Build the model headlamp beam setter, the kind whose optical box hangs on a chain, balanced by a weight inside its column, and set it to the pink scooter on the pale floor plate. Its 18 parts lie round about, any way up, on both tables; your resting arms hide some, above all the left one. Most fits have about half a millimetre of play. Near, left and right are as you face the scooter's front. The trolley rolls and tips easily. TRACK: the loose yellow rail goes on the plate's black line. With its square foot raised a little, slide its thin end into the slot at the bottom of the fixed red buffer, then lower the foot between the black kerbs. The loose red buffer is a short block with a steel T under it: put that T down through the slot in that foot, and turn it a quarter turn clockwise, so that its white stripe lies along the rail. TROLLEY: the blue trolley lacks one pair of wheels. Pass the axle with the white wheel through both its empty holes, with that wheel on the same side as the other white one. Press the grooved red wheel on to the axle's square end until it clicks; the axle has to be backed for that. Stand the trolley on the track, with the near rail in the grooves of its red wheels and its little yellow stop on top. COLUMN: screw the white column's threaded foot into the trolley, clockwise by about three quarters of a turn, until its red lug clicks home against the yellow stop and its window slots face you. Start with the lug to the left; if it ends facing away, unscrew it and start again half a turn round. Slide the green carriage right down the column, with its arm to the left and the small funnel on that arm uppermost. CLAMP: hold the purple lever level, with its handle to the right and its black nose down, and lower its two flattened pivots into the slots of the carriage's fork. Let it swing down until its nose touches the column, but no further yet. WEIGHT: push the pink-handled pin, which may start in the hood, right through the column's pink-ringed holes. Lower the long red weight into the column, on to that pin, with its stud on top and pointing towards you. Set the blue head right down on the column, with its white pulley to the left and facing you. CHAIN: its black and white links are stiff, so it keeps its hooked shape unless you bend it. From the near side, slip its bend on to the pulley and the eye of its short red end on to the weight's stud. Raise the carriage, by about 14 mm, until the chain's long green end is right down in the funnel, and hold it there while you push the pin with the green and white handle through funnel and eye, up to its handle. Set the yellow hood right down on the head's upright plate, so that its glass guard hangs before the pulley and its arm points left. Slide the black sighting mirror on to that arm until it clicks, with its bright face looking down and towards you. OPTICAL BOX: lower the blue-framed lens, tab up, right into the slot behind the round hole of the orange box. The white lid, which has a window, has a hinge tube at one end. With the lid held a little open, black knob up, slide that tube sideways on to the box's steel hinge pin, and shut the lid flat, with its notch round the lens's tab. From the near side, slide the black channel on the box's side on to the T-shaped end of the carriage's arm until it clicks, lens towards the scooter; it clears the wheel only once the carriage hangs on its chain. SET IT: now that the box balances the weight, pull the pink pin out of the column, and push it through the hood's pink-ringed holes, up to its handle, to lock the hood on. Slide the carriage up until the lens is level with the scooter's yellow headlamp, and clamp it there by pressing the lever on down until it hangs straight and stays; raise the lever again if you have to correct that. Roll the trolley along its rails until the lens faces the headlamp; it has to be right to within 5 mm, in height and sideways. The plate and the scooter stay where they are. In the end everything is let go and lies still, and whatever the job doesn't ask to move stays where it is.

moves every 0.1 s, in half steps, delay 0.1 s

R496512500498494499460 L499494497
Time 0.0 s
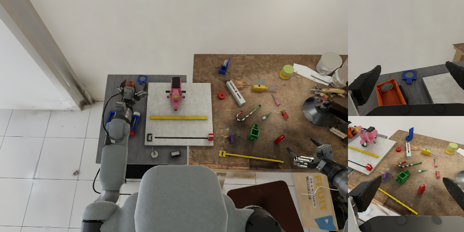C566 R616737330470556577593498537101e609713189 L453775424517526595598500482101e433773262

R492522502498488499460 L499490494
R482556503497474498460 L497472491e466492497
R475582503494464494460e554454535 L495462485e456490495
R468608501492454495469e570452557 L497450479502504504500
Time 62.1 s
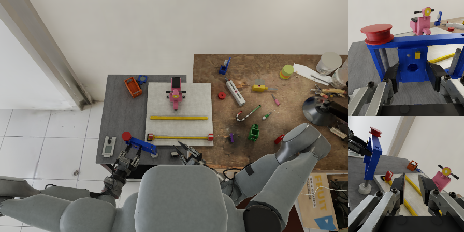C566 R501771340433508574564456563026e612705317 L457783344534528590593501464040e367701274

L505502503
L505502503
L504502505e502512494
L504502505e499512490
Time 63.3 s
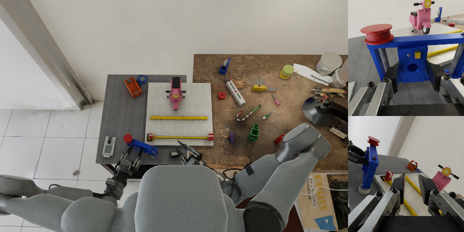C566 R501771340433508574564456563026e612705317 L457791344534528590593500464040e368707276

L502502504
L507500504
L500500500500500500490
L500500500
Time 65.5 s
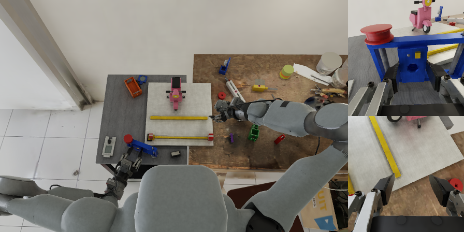C566 R548788390458584535543485589061e609657314 L457792344534527590593500464040e368708275

R588518611472500473500
R582518602474500474500
R575516594476500478500
R555510571486502484500e449558546
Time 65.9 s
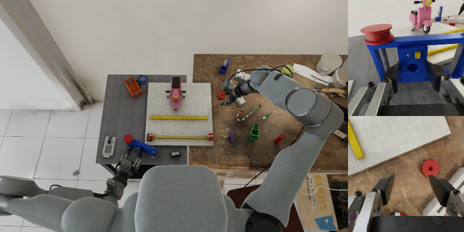C566 R561791405471594516540497592061e597661325 L457792344534527590593500464040e368708275

R539506551493502488500
R515504521
R501500513
hold
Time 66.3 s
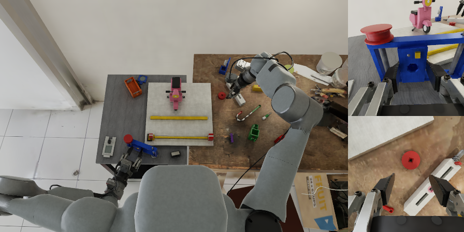C566 R568792413477597511541499591061e590669331 L457792344534527590593500464040e368708275

hold
hold
R488510504
R479522508
R473530509
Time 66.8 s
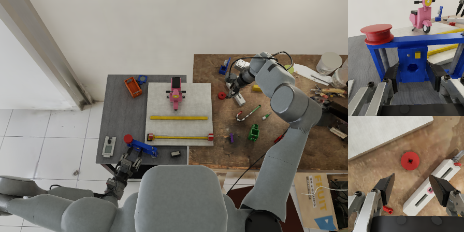C566 R566794414477597511541499591061e589671332 L457792344534527590593500464040e368708275

R477530509
R482526510
R488516507
R492514505
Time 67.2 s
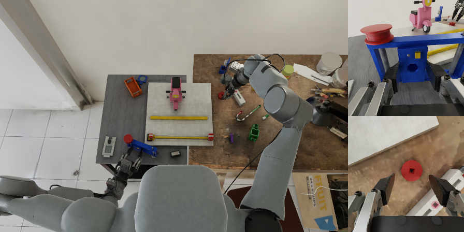C566 R563799415477597511540499591061e586674334 L457792344534527590593500464040e368708275

R495514504
R493516503
R495514504
R495508504
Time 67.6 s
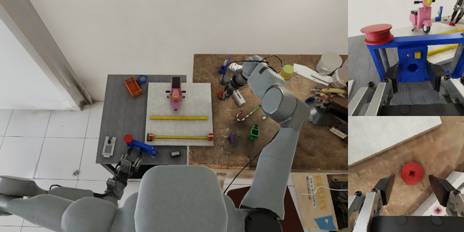C566 R562802415477597511541499591061e585677334 L457792344534527590593500464040e368708275

R495508504
R495508504
R493510503
R496508502
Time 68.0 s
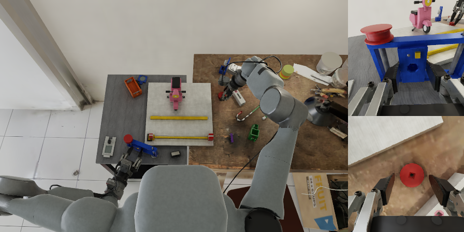C566 R562803416477597511541499591061e585678335 L457792344534527590593500464040e368708275

R496504502
R498500503
R496500502
R496500502
R496500502
R497500501
hold
R497500501
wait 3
R497500501502500501460
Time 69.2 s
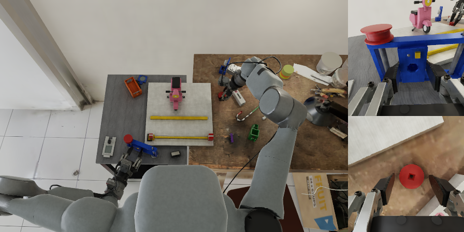C566 R561804416477597511541499591061e584679335 L457792344534527590593500464040e368708275

R497500501502500501460
R498498499500500500460
R503498499500500500461
R502498501500500500462
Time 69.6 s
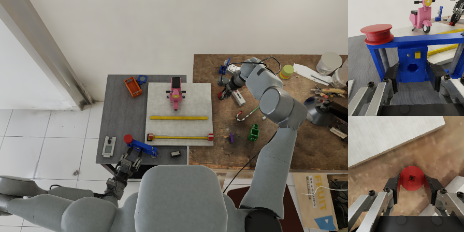C566 R560804416477597512540499591039e584679335 L457792344534527590593500464040e368708275

R502498501500500500462
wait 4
R502494501
R502488501
R494472494
R486462484
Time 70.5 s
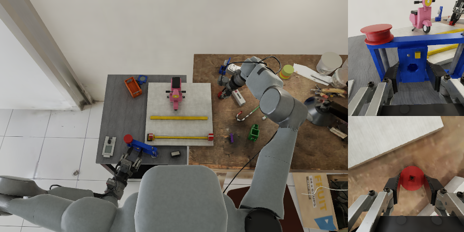C566 R560803416476596512540499592039e585677334 L457792344534527590593500464040e368708275

R461458461
R439462440
R415466414497496501490
R403468407
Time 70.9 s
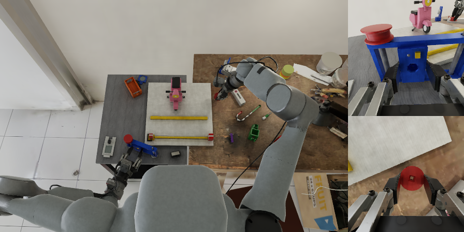C566 R552795408477597513541498591039e587666331 L457792344534527590593500464040e368708275

R399468402e520448472
R402468401499496502490e519456474
R399466402499494502490
R401466403497494501490
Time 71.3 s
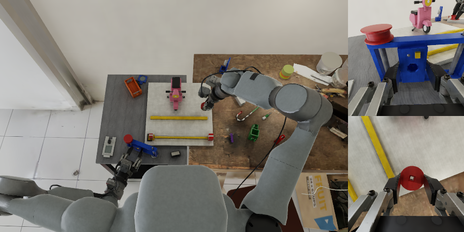C566 R531788389477596512539498592039e588654326 L457792344534527590593500464040e368708275

R400468405497494501490
R401468406
R402468404500494500490
R404468405500494500490e455458492
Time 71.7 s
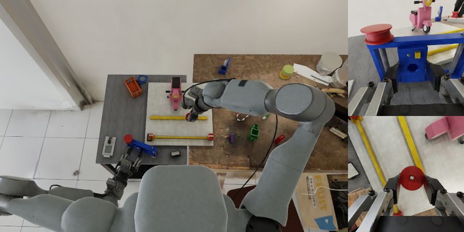C566 R514782374476596511538499592039e585648324 L457792344534527590593500464040e368708275

R405470404500494500490e447458494
R407470407500494500490
R406468406500494500490
R407468407500494500490
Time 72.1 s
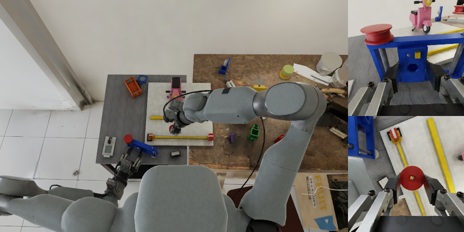C566 R493776354475596511536499593039e575641324 L457792344534527590593500464040e368708275

R412472411500494500490
R420478418
R442492442
R461504461500496500490e477516514
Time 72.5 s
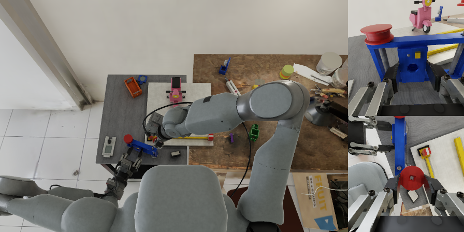C566 R478771340475596510534499594039e566638324 L457792344534527590593500464040e368708275

R483510482e496524517
R494512487
R500508496
hold
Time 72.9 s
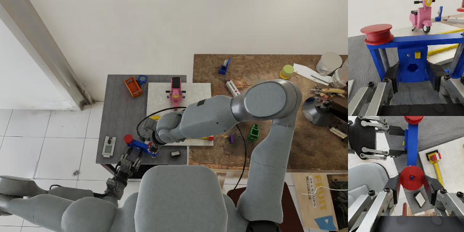C566 R474773336475596510533499594039e564640326 L457792344534527590593500464040e368708275

hold
hold
R502506501
R502508501497498501490
R501508503
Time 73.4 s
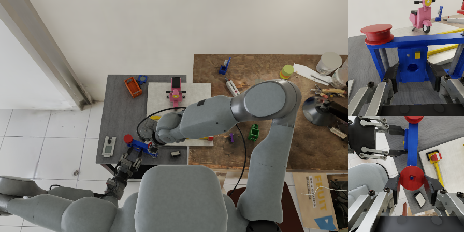C566 R474773336474596509533500594039e564641326 L457792344534527590593500464040e368708275

R503508502
R502510501
R502512501e511522512
R502512501e511524512
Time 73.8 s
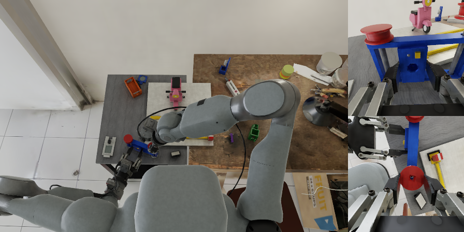C566 R474775337474596508532500595039e564642327 L457792344534527590593500464040e368708275

R499510497
R500508500
R500508500
R500510500
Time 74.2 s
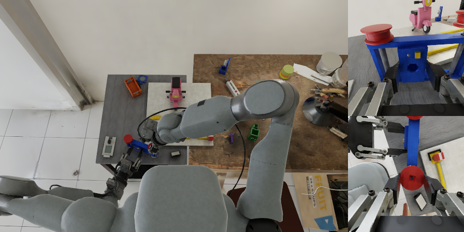C566 R474777337474596508532501595039e565645329 L457792344534527590593500464040e368708275

R502510501
R502512501
R502512501e506516509
R503510499e507516507
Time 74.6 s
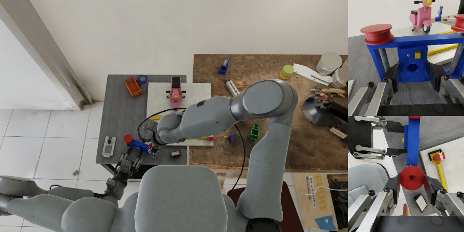C566 R474778337474596508532500595039e565647329 L457792344534527590593500464040e368708275

R500500500
R500500500
hold
hold
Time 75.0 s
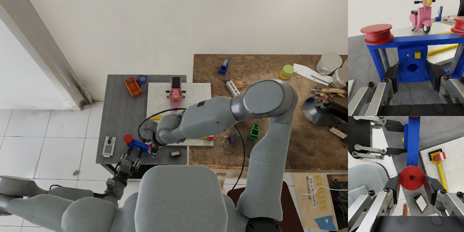C566 R474779337474596508532501595039e566648330 L457792344534527590593500464040e368708275

R500502500
hold
R500506500
R500508500
R500508500
R500508500
R500506500
R500504500
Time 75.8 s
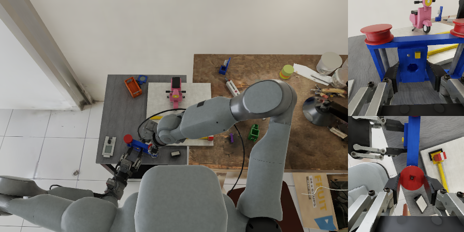C566 R474779337474596508532501595039e565649330 L457792344534527590593500464040e368708275

R500504500
R500504500
R500504500
R500504500
R500504500
R500504500
R500504500500500500514
R500504500500500500509
R500504500500500500508
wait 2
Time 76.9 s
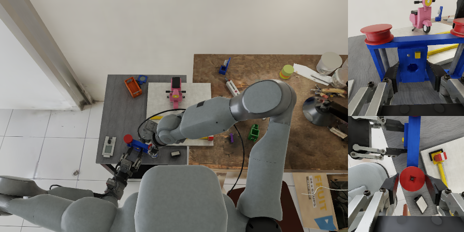C566 R474780337474596508532501595047e566648330 L457792344534527590593500464040e368708275

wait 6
R503494499
R503488499
R512474500
R517462499498502503500
R541466507491510511500
R563476512485516516500 Le498504485
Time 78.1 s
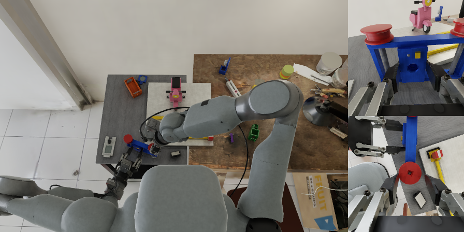C566 R477775337472596507534503594047e572647328 L457792344534527590593500464040e368708275

R597496527476526523500 L500494500e494500480
R612510529470530528500e638524448 L497488501
R625522535467536529500e630532441 L503470502502502501490
R629520540468536527500 L511454505502506504490
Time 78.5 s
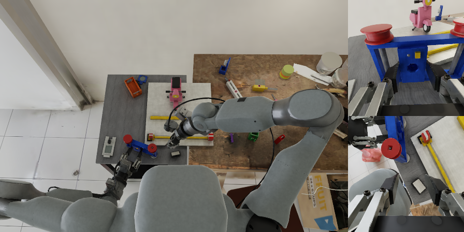C566 R498775342454589495548530583047e599653318 L456791343534529589593502464040e367706271

R627518543469536530500 L527440513505518515490
R625522542468536532500 L538438519507530526490
R628522544468538532500 L548438529512538534490
R629522547467538529500e550550463 L552440533514542537490
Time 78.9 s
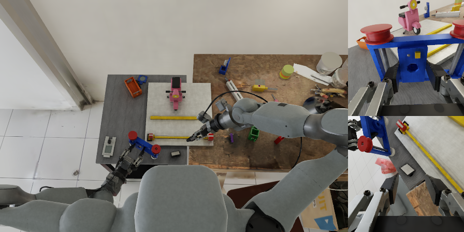C566 R522778349433573489555559560047e618663308 L463784345545535582582520446040e365697266

R621522542469534526500e530542479 L557444534515546540490
R613522539473530523500 L557448534514546542490
R582518528482522517500 L556452536515546543490
R555516521489516510500 L557452537515546540490
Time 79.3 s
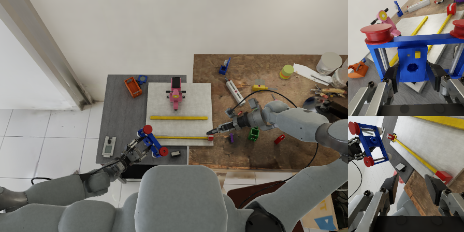C566 R540781355420560491553576538047e624670304 L472779348557546568553542427040e364692263

R521502509494506506500e491498511 L560460536515546540490
R509500504e487488513 L563462535515548540490
L561468534515548540490e514522571
R501496503 L555474540516546541490e522522585
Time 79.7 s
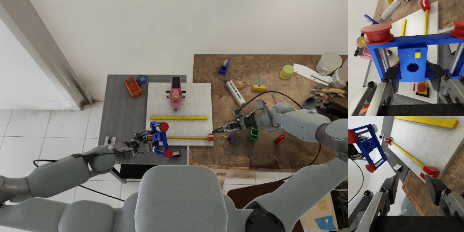C566 R545782356418557492552579533047e623672305 L483776352561562550510557418040e365693272

R499496502 L555480540515546540490
R498496503e488486511 L558484535514548542490
Re484484514 L555486540514546542490
L555490540514546542490
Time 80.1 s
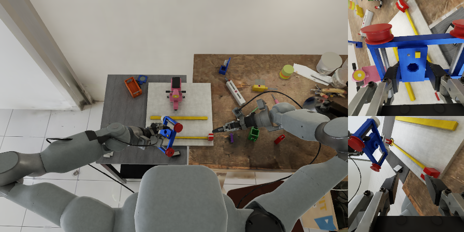C566 R545782357418557493551579533047e622671306 L493776356553577535464558427040e373695292

L556498538512546544490
L556504536512546544490
L554508537512546544490
Re489488510 L552512538512546544490
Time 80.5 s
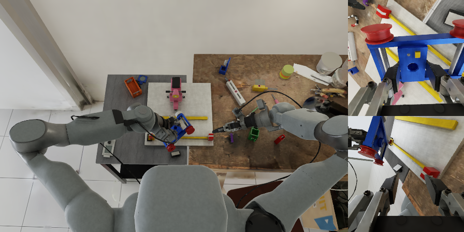C566 R545782357418557492552579533047e621670307 L504778361537590525425544450040e391689317

Re486486510 L552518538512546544490e631474589
L552524538511546545490e638480577
L552532533509542541490
L549534534510538540490
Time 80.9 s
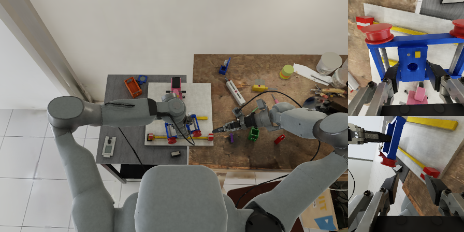C566 R545782357418557492552579533047e620668308 L514784366514596522403518483040e416684334

L531534529508526529490
L522530521505516518490
Re490490508 L506522516505506508490
Re490490508 L503514507
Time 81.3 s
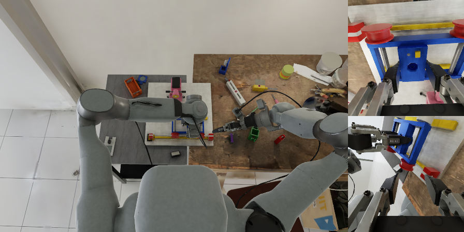C566 R545782357418557492551579533047e620668309 L519791369501597525400501501040e435683340

L500504504
L502498504e497510501
L504496505e497510501
L502496504
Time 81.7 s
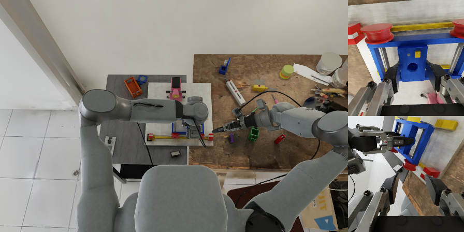C566 R545782357418557492552579533047e618667310 L519793369501597526400500502040e436685340

L501496506
L501494506
L502496504
L502496504
L503498507
L502500508
L498504511
L498508511
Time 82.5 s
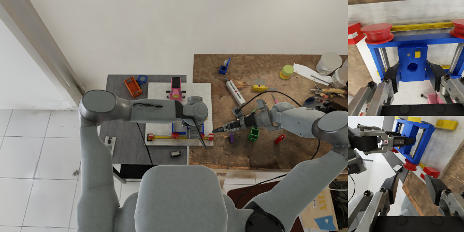C566 R545782357418557492552579533047e618667310 L519793370501597526400500502040e436686340

L497510508
L498510506
L501506503e494516498
L501502503e492516497
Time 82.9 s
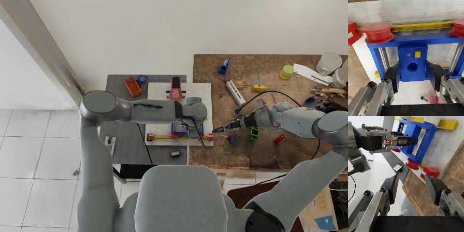C566 R545782357418557492552579533047e618667310 L519796370501596526400500502040e435687340

hold
hold
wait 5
L499500502501500498514
L499500502501500498509
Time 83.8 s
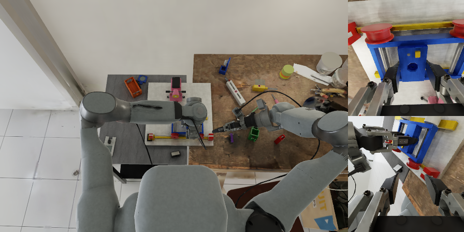C566 R545782357418557492552579533047e618667310 L519796371501596526400501501040e435689340

L500500500500500500507
L500502496
L499502494
L498502496
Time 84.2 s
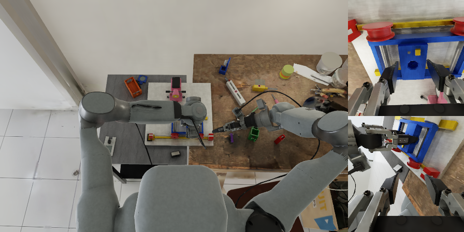C566 R545782357418557492552579533047e618667309 L519795371502596527400501501048e434689340

L498504496
L499504494
L499504494
L499504497
L499504497
R509502508503502495500 L499498494
R516506515505502492500 L498492492
R538510536515504481500 L500476488
R561518553523506472500 L500462486
R576516570527508465500 L501446484
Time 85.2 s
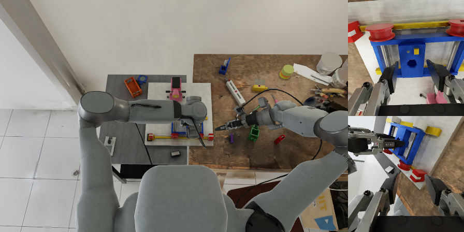C566 R551784362424565499560571537047e619665308 L519792370501596526400501501048e434687340

R583520575529510462500 L500438481
R585520578530510460500 L501448484
R586520577530508460500e509490482 L500464488
R585522576530508460500e509498487 L498484492e504470498
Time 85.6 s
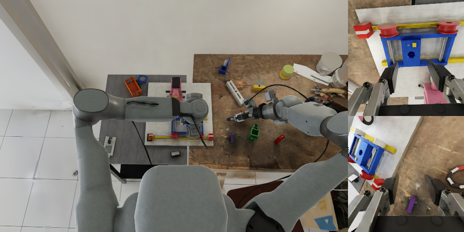C566 R571790380450584521581537546047e619659305 L519781367501596527400501501048e432681339

R581518581531510463500 L499496494e506472499
R569516570527508465500
R563516562523506467500 L499504494
R543516537516504479500e500510507 L500502496
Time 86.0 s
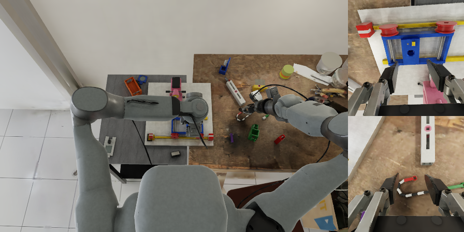C566 R587792396474587542589505544047e619659304 L519780367501596527400501501048e432678339

R526514519508502488500e503514502 L500502496
R511506509503502495500 L500504496
R501500506 L500504496e506488499
L500504496e506488499
